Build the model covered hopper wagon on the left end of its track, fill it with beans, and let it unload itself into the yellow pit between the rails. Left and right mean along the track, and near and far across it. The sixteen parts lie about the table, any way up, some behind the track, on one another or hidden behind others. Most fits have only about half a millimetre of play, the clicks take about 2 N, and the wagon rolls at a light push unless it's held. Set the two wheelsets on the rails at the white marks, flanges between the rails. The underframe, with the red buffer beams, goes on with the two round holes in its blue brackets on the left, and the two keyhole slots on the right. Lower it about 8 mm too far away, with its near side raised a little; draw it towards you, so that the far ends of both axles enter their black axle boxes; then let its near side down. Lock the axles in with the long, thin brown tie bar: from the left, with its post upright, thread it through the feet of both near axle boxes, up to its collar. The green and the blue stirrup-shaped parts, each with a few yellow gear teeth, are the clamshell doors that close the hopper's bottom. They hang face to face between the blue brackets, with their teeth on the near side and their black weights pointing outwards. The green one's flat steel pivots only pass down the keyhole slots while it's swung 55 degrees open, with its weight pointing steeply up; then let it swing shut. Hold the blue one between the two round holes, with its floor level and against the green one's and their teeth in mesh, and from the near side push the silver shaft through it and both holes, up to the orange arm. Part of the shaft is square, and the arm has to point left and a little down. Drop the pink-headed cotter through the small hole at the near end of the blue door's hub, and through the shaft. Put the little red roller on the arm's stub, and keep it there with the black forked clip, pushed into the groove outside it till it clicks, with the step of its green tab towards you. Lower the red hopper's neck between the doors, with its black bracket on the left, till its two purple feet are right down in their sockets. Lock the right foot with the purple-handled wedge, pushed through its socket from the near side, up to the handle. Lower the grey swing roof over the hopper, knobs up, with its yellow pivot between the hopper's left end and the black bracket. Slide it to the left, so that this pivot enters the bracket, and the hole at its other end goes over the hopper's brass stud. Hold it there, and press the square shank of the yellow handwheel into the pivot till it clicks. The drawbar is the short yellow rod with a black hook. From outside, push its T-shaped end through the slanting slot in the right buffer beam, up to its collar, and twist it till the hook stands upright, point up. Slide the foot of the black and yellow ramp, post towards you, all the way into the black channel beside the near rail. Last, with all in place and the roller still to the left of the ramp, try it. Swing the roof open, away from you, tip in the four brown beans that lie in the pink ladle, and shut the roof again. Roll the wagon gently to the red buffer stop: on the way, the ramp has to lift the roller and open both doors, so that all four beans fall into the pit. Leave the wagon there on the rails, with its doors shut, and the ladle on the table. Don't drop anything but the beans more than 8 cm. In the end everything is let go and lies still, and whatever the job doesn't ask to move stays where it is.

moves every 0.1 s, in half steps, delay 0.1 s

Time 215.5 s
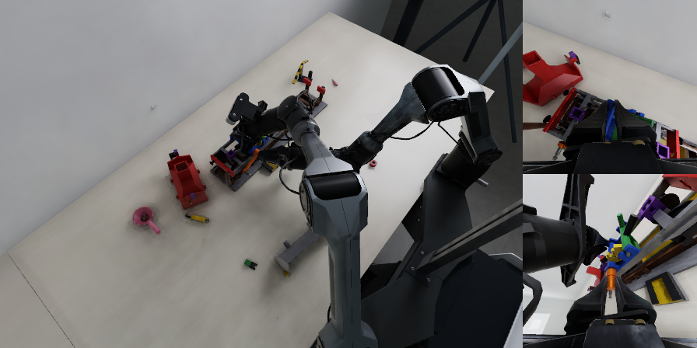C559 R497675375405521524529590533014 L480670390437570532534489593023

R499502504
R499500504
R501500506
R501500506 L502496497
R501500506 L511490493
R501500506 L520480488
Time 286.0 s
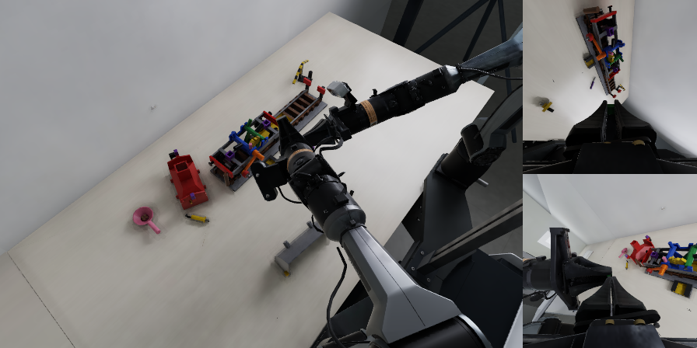C559 R518636356409528470496568573002 L514636353496565576460429558022

hold
hold
hold
L499496489
L499488479
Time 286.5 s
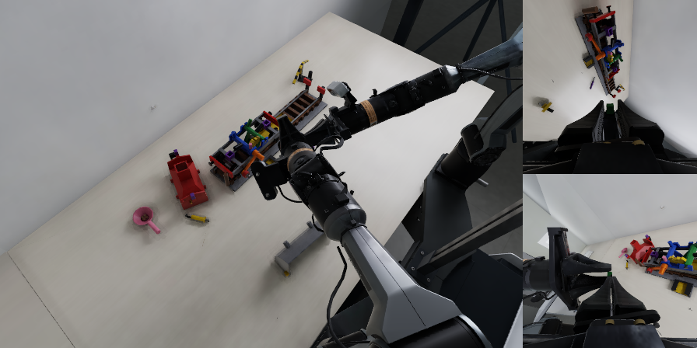C559 R518636356409528470496567574002 L514636353495565576460429558023

L501474460
L502466443
L502478453
L501496470494498498500
L500508487494498498500
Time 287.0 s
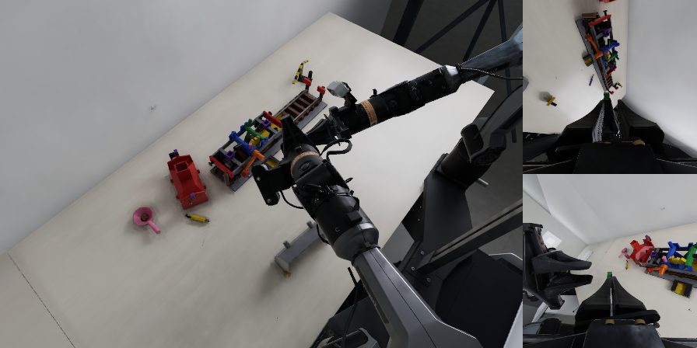C559 R518636356409528470495567574002 L515628346496563577461428557023

L498512493494498498500
L498510493
L499510494
L499508494
L498506496
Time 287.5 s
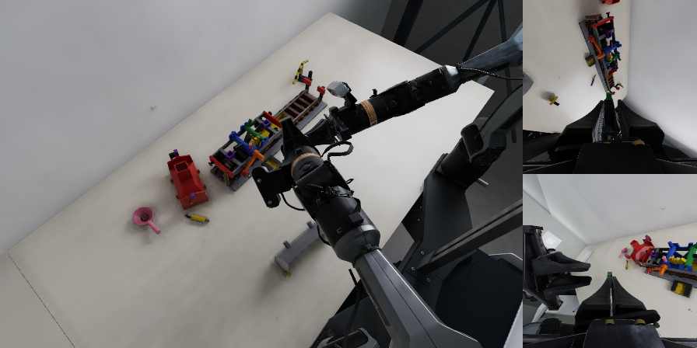C559 R518636356409528470495567574002 L515629345496565576460429558023

L497504498
hold
hold
hold
hold
R522494497505486507499 L484500500505502517527
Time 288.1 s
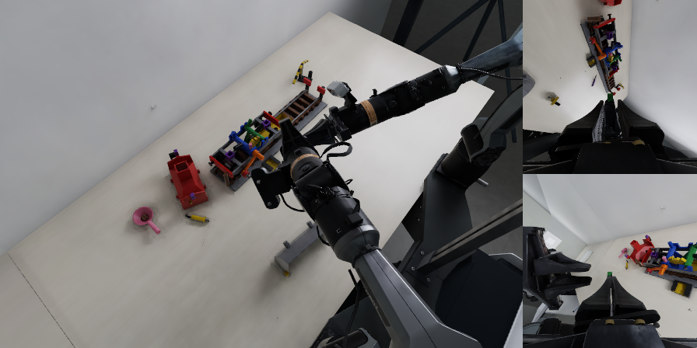C559 R518636356409528470495567574002 L515630345496565576460430559023

R544488497511472512499 L469500501508504532527
R562482493515462517499 L454496499508506545515
R571476488513456518499 L446488500507506549500
R572474486514454521499 L447482499506506551500
R575474486512454520499 L449480500503508551500
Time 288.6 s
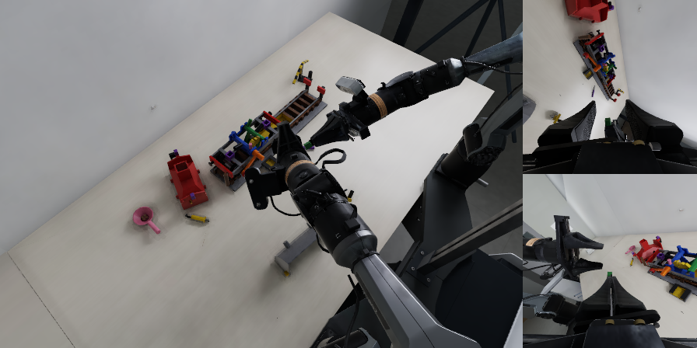C559 R528633355416523451471557577002 L508631344484562577480422559050

R553480488507468513499 L452480500503508551500
R532486492504484508499 L454478499502510552500
R514492496500494503499 L459480500500510551500
R508492499 L462482500498510550500
R507494501 L464484500498512547500
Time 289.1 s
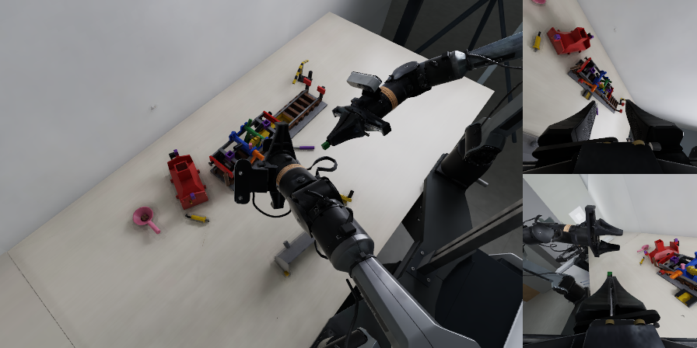C559 R533632353422521441458552574002 L499630344470556577510421561050

R506492499 L466486501497512549500
R504494501 L470486502495514547500
R503496500 L473486504495514547500
L476484504495516547500
L479484507495516547500
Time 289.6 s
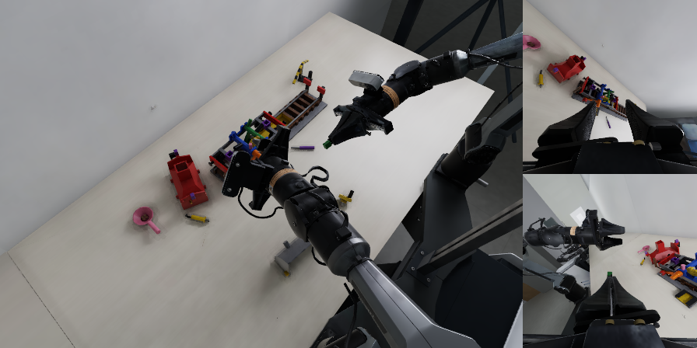C559 R534630353422520441457552574002 L494629343462549578536430562050

L484482507495516547500
L485480509495518547500
L490480510495518547500
L494480511495518547500
L497480510497518546500
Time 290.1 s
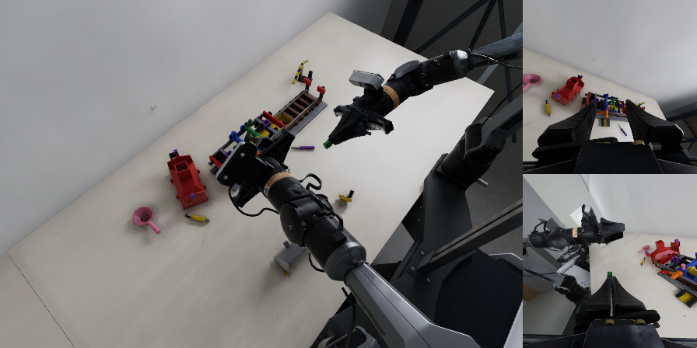C559 R534630353422520441458553574002 L490626343457539582565450558050

L500480510497518546500
L504476508497520546500
L508472509498520544500
L512470510499522546500
L518466509501522547500
